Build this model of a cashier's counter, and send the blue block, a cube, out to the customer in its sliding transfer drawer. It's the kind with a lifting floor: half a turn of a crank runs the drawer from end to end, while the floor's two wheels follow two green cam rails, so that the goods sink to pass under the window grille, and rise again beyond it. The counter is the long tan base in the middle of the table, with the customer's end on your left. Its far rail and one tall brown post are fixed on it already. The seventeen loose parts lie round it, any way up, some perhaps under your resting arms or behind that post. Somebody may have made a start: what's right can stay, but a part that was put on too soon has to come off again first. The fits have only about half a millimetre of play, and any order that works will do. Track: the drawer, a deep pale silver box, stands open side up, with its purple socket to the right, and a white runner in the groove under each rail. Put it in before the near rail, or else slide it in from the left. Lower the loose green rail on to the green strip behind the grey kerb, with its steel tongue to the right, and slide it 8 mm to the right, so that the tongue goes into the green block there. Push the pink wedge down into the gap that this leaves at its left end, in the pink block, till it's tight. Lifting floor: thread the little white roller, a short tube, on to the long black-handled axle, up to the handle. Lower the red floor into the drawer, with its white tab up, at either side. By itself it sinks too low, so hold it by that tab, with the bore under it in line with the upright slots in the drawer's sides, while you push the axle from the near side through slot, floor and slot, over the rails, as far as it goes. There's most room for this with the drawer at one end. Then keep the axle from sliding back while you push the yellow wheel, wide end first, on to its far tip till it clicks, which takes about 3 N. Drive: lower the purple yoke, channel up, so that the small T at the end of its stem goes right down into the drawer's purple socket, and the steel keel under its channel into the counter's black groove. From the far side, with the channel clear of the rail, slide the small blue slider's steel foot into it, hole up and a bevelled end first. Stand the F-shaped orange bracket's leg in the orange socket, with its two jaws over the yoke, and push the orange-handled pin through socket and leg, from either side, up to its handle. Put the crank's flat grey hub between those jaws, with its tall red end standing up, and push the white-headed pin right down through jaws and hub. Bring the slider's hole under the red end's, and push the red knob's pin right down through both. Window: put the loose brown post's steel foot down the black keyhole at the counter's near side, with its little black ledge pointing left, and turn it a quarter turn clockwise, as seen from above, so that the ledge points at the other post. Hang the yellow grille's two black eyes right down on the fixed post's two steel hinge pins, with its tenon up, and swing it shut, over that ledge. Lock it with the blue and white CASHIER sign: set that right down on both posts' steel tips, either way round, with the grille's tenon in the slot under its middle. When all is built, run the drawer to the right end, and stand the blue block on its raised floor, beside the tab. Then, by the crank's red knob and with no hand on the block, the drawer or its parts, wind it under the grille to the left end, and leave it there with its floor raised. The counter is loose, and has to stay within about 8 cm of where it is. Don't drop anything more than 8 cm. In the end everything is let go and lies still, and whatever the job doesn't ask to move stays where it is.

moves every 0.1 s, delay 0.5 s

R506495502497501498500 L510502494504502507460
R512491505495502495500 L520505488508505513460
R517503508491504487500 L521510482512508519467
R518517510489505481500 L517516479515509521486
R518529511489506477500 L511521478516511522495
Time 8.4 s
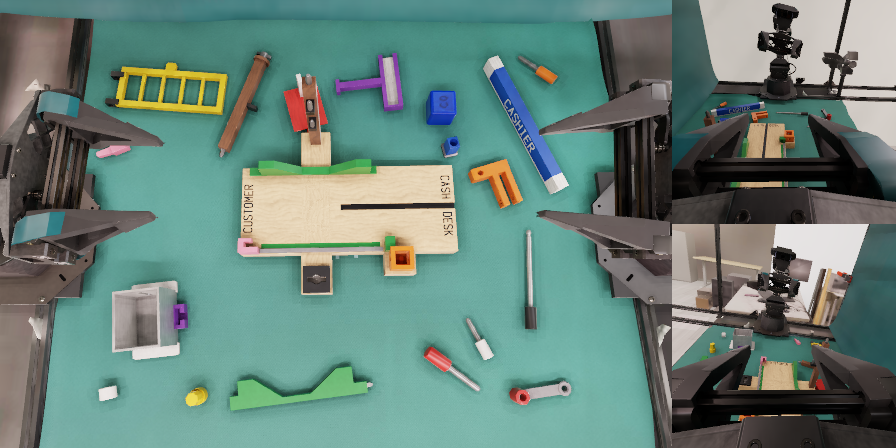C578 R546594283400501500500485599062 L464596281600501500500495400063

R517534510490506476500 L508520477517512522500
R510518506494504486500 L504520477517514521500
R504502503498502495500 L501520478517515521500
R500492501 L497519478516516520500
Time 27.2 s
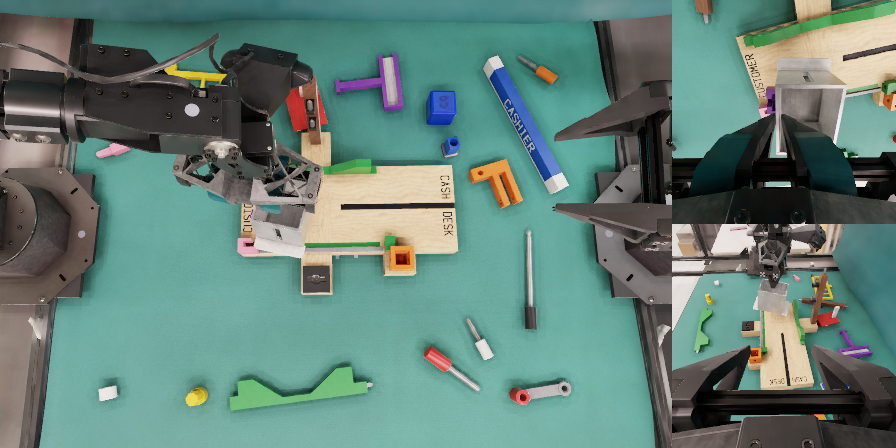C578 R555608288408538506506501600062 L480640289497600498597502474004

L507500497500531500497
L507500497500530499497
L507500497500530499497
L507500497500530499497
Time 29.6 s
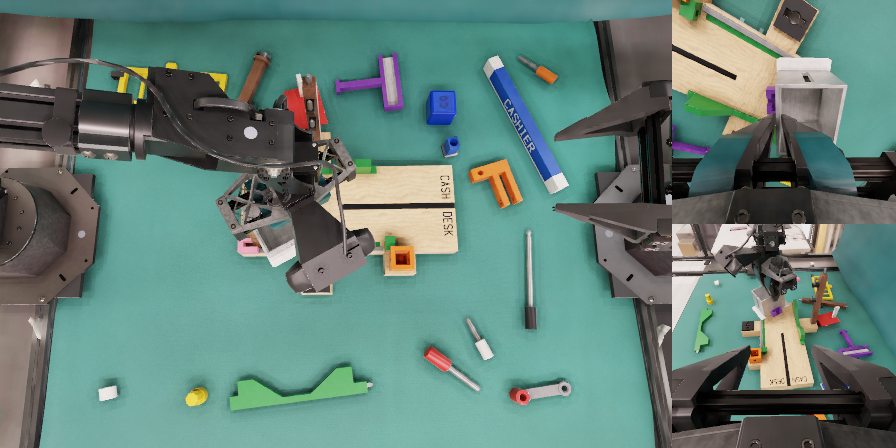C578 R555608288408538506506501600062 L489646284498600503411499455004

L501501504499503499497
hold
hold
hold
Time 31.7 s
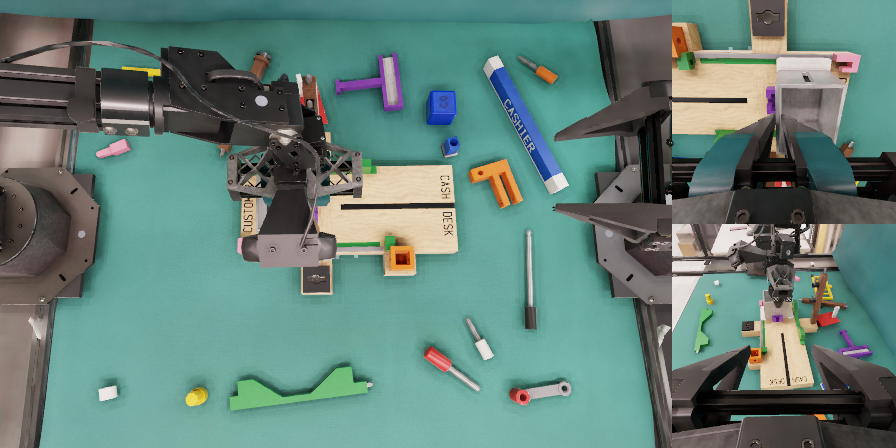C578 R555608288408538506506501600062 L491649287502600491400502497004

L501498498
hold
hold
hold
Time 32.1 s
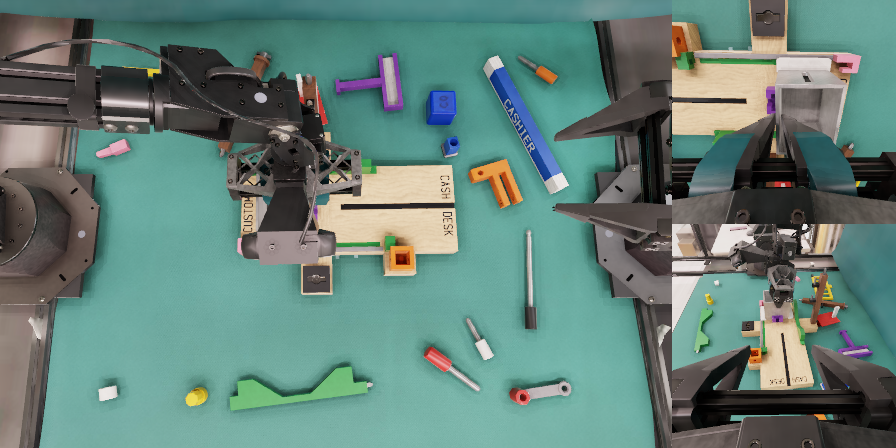C578 R555608288408538506506501600062 L491649287503599490400502497004

L500504500500500501497
L499508502
L499509503
L499509504500501501497
L499509503
L499510503
L498511503
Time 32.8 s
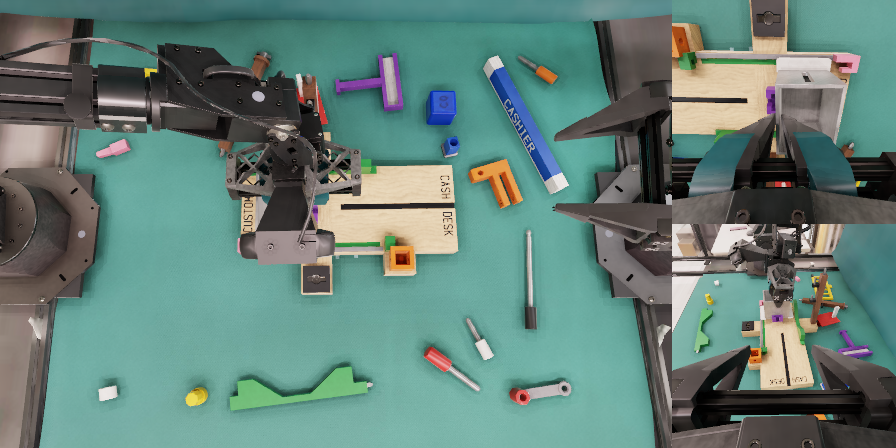C578 R555608288408538506506501600062 L491649287503599490400503497004

L499510503
L499511504
L499510504
L499510505
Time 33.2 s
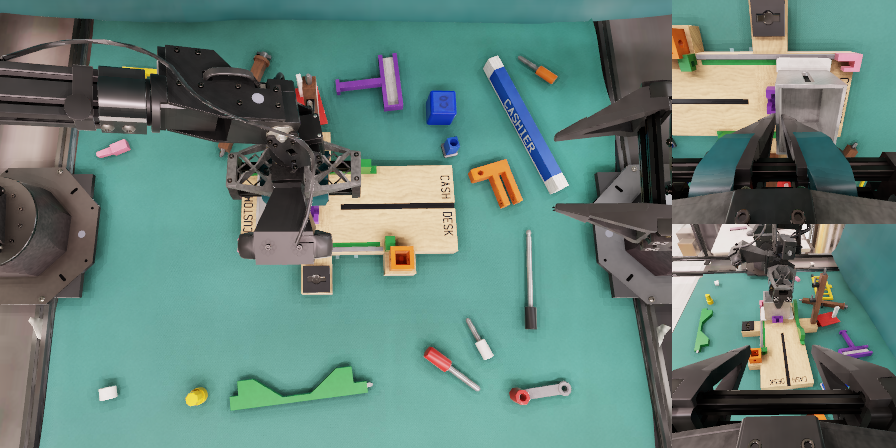C578 R555608288408538506506501600062 L491650287504599490400504499004

L499508507
L499508507
L499507508
L499507507
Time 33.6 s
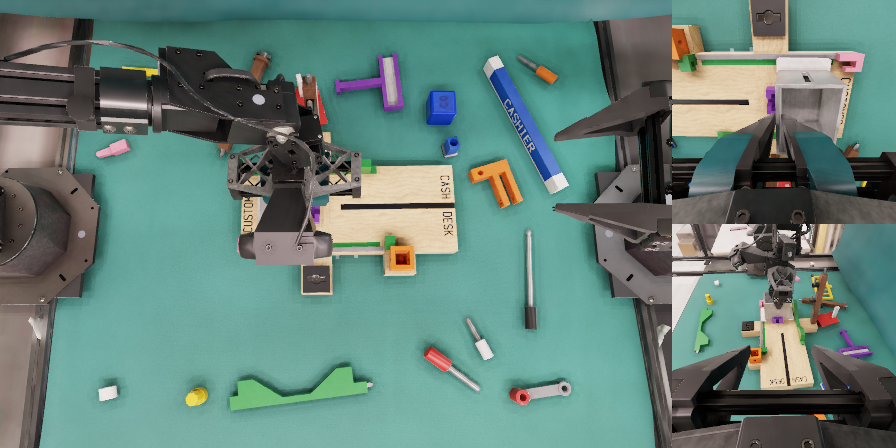C578 R555608288408538506506501600062 L491650287504599491400504499004

L499507508
L499507507
L499507507
L499508506
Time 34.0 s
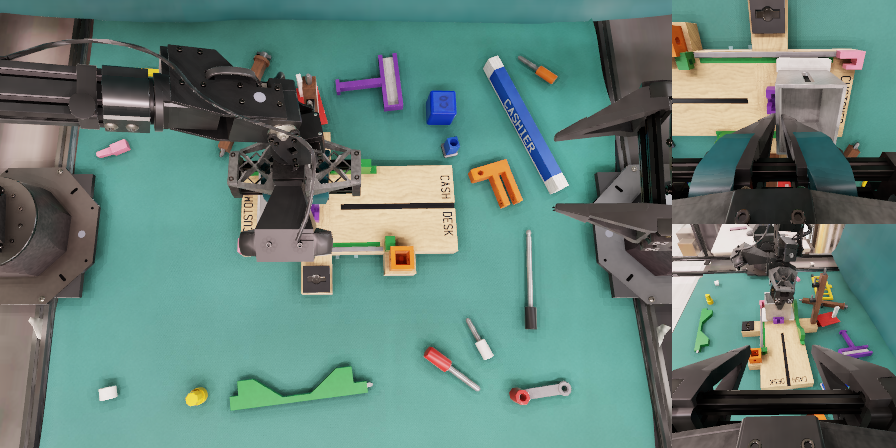C578 R555608288408538506506501600062 L491651288504599490400504499004

L500507506
L500507506
L500505506
L500502505
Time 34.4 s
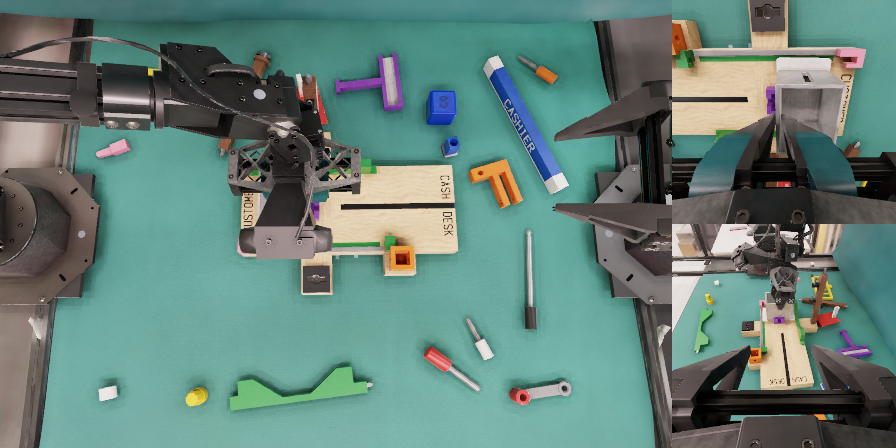C578 R555608288408538506506501600062 L491651288504599490400504499004

L501500505
L501500504
hold
L501499498
hold
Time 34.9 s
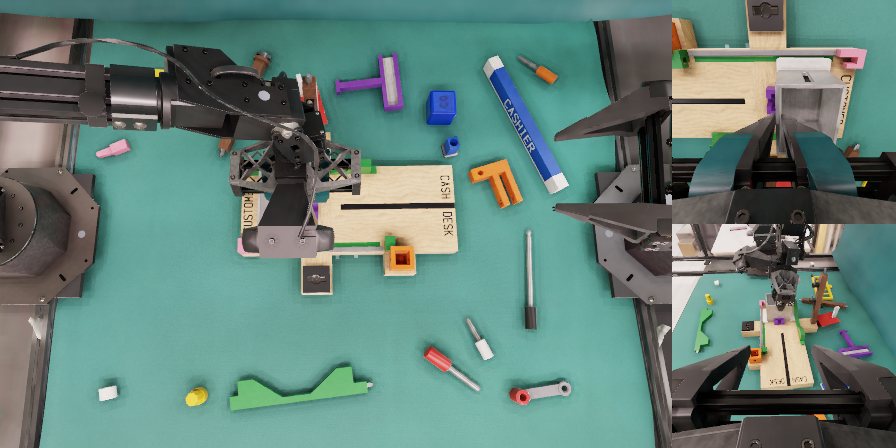C578 R555608288408538506506501600062 L491652288503599490400503499004

hold
L501499500500500500522
L500500500500500500522
L499500499500500500515
L499500498
L502496499500500499500
L504492499500500498500
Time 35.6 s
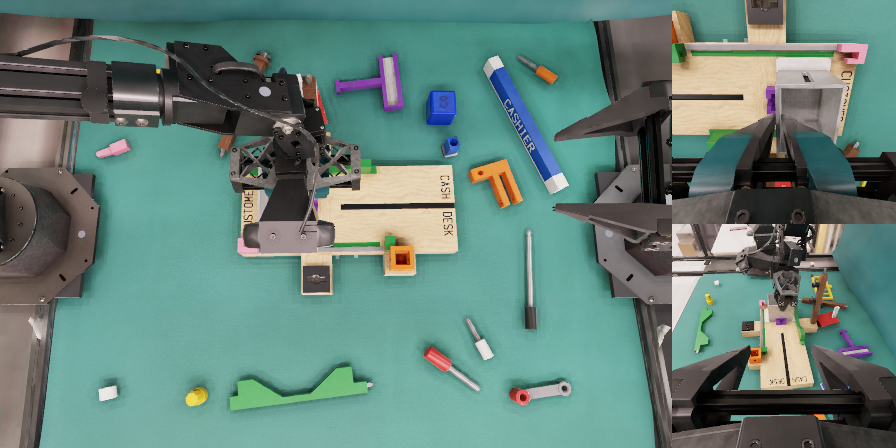C578 R555608288408538506506501600062 L491653290502599490400502498007

L504487499
L502484500
L504479501500500498500
L506477501500500497500
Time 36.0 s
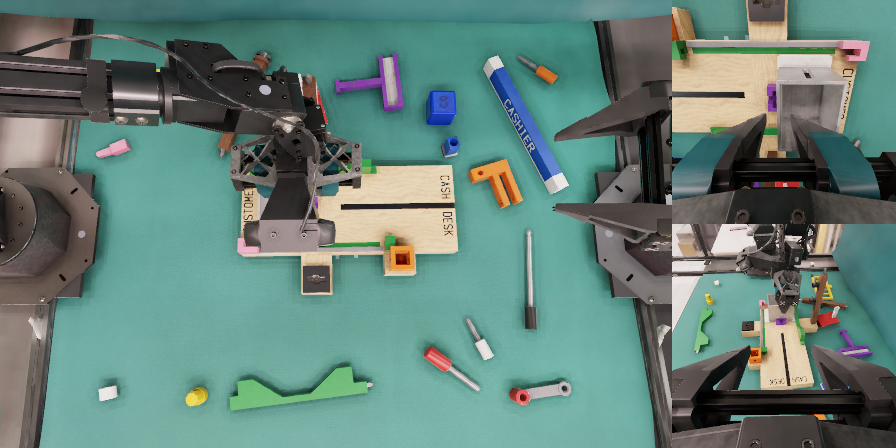C578 R555608288408538506506501600062 L491652290503600491400503498024

L506481489500507498500
L505486476501515500500
L505492460502524501500
L507498446502530500500
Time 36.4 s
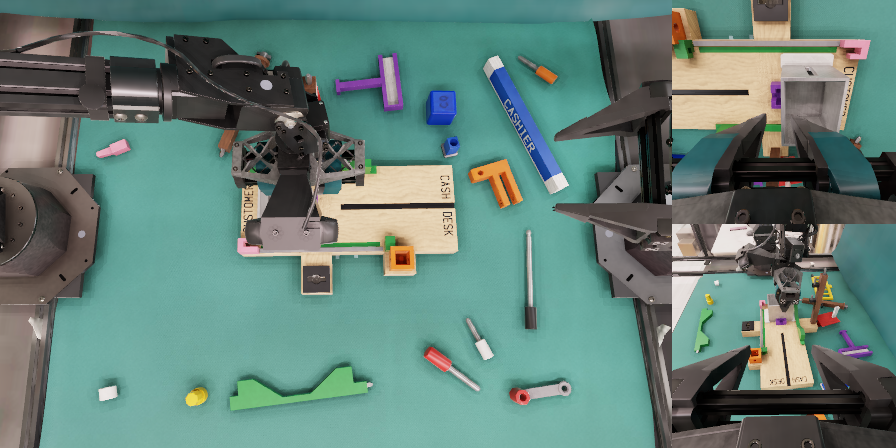C578 R555608288408538506506501600062 L492650290503600491400503499024

L506504442502532500500
L505507442502531500500
L502508444503531500500
L500510442503531500500
